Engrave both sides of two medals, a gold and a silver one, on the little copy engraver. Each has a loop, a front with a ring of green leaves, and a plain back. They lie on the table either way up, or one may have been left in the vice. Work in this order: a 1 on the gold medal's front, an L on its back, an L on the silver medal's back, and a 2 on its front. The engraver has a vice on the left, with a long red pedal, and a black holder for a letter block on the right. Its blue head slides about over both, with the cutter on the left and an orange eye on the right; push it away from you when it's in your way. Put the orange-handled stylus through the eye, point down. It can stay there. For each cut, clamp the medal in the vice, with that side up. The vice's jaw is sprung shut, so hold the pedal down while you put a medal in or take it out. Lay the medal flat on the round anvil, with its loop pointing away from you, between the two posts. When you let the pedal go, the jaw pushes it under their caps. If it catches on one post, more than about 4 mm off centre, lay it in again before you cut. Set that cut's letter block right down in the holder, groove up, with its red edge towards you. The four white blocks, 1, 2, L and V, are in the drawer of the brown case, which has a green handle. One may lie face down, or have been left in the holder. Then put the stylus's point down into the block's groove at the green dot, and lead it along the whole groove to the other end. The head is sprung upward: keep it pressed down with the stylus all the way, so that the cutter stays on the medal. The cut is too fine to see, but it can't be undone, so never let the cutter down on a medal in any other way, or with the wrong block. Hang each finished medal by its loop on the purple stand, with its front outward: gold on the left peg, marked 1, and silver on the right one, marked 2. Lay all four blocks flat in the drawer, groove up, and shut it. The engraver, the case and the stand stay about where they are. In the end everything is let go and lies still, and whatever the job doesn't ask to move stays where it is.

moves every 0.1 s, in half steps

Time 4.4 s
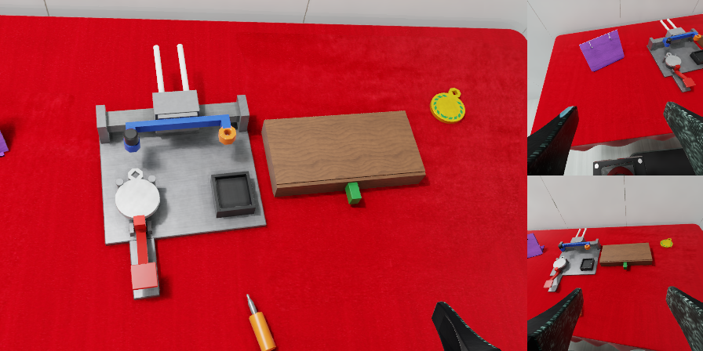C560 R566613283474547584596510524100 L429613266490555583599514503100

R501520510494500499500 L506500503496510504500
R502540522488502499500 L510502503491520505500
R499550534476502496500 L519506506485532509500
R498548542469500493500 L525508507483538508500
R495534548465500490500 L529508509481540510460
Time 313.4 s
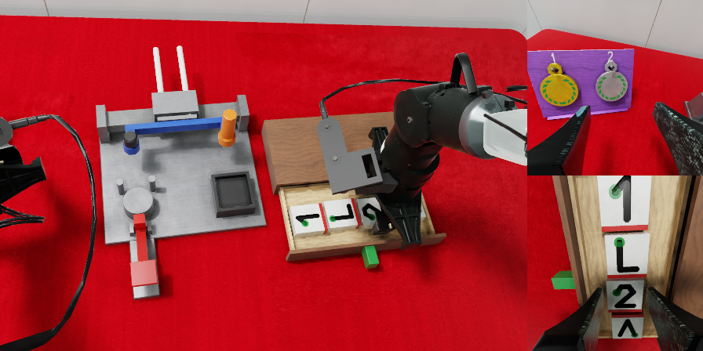C560 R561668330500600500483500599052 L432650333468545583593497537073

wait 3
R500492502
R500484502
R500480504
R499474506502500500500
R497470508
R497474508
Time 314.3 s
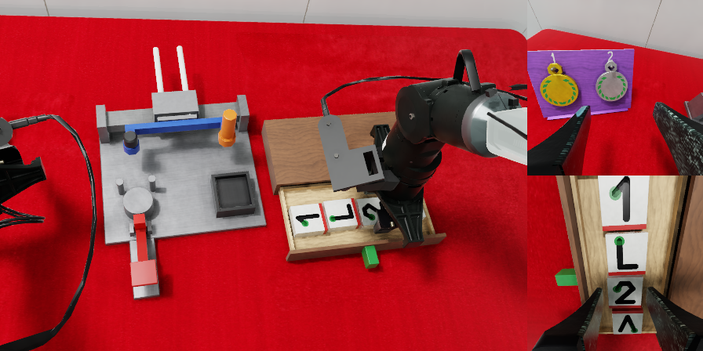C560 R561666330500600500483500599052 L432650333468545583593497537073

R500476504
R500478500
R500480500
R500484500
R500488500
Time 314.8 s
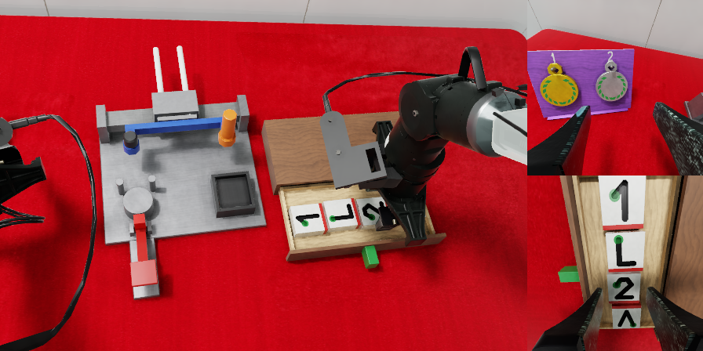C560 R561664330500600500483500599052 L432650333468545583593497537073

R500488500
R498488500
R498490502
R498494502
R498496504
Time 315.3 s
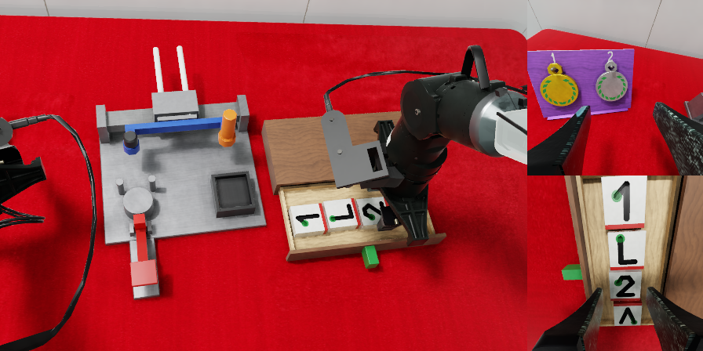C560 R561663329500600500483500599052 L432650333468545583593497537073

R498498504
hold
hold
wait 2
R496482476498502500500
R493466451494502501500
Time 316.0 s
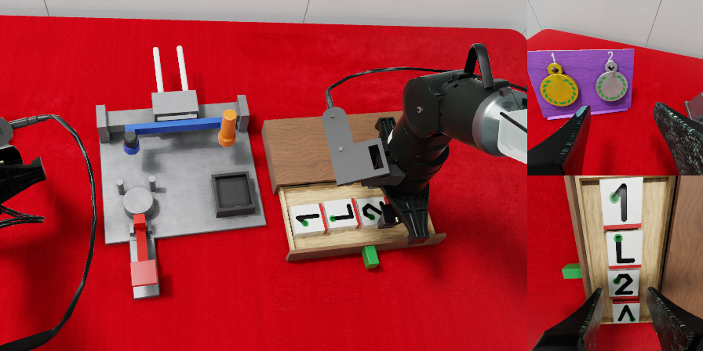C560 R561661329500600501484499599052 L432650333468545583593497537073

R492472425496502502460
R491488407496502502460
R493500413498502502463
R494522423498502502482
R495542429
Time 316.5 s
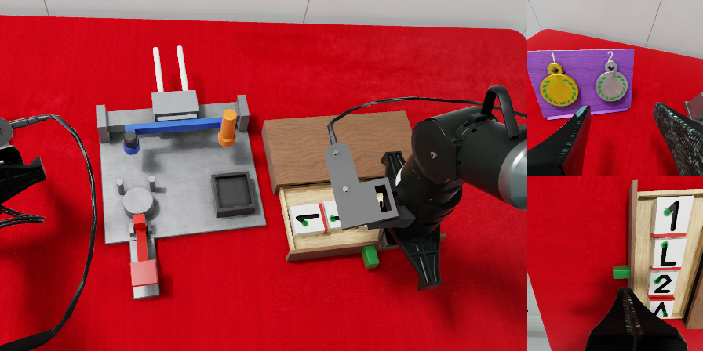C560 R560659313501600499484501599000 L432650333468545583593497537073

R495552433
R497558451502500502500
R497562470
R497544488
R497528494
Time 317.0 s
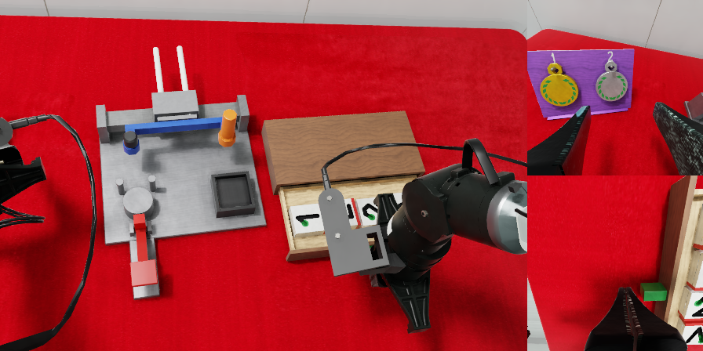C560 R560668305499600501484499599000 L432650333468545583593497537073

R499516510496500498500
R498516524492502497500
R493512550494502497500
R491508569
R490508577
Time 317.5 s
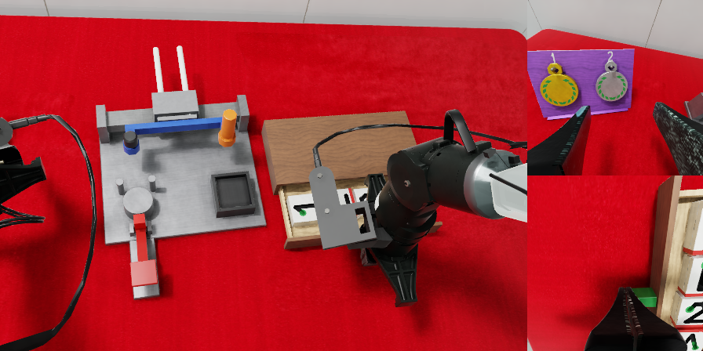C560 R557669314500600499485501599000 L432650333468545583593497537073

R489508583
R490508575
R493508566
R497508548
R499508534
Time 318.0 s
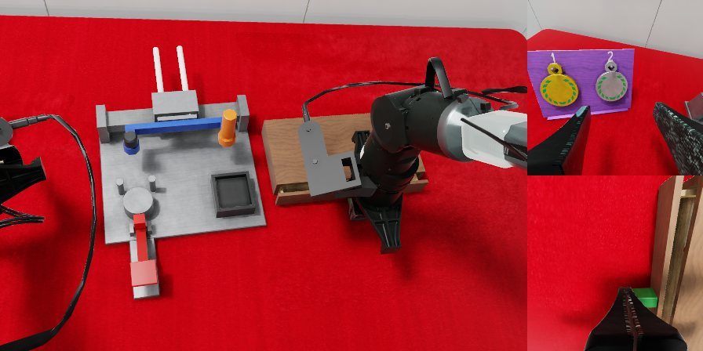C560 R555669329500600500485501599000 L432650333468545583593497537073

R500504522498500502500
R498500518500500502500
R499502512
R499504506
R500506504
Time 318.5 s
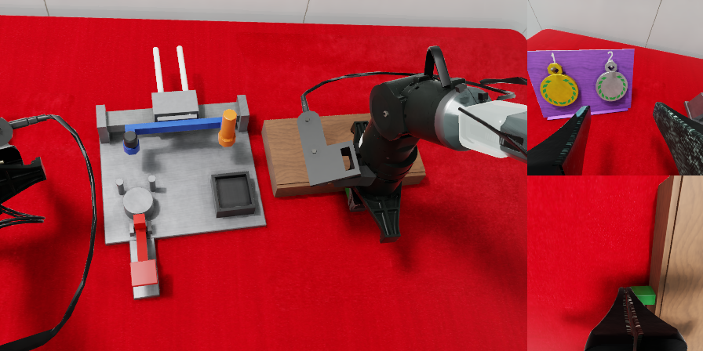C560 R555668332500600500484500599000 L432650333468545583593497537073

R500506504
R500498484498500502540
R498488464496498502540
R498456456500498502540
R498424460506496505528
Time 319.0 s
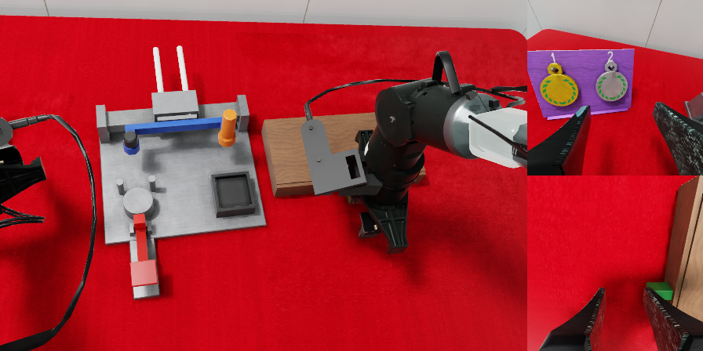C560 R555664326500600497484503599050 L432650333468545583593497537073

R504416464506496503514
R512426461502496498500
R510460465
R507486473
R506502482
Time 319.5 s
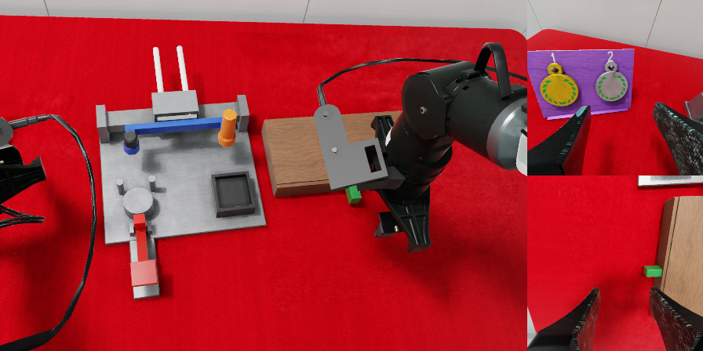C560 R556652323499600501483499598059 L432650333468545583593497537073

R505506486
R503504488
R503504488
R503504490
R503502494
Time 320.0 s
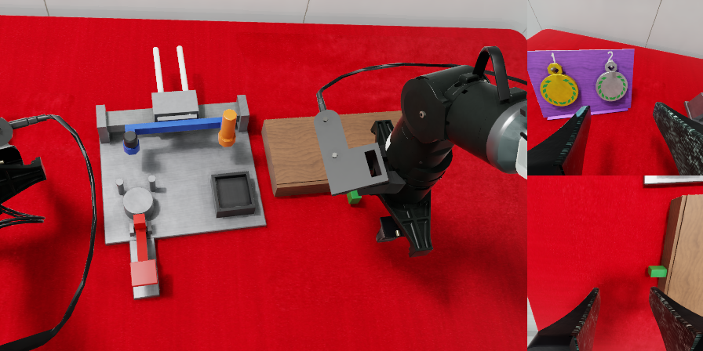C560 R556653322500600500482500598059 L432650333468545583593497537073

hold
hold
hold
hold
hold
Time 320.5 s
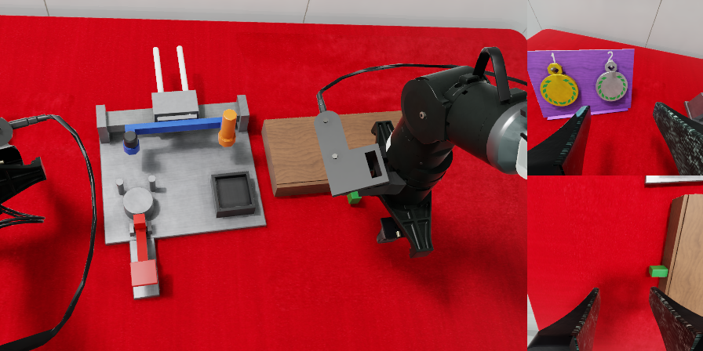C560 R556653321500600500482500598059 L432650333468545583593497537073

hold
hold
hold
hold
hold
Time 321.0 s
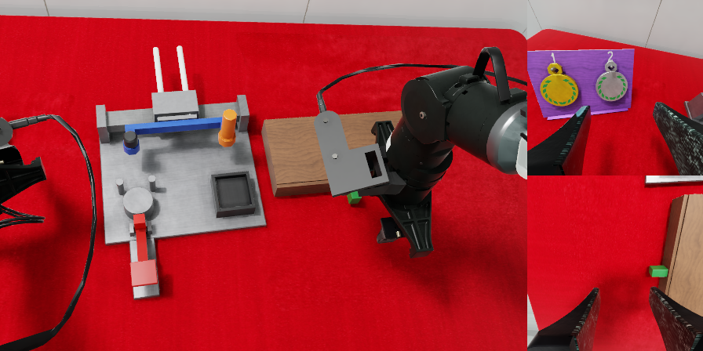C560 R556653321500600500482500598059 L432650333468545583593497537073

hold
hold
hold
hold
hold
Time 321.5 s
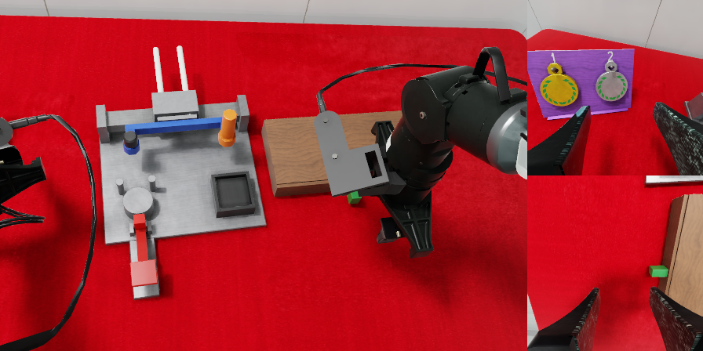C560 R556653321500600500482500598059 L432650333468545583593497537073

done
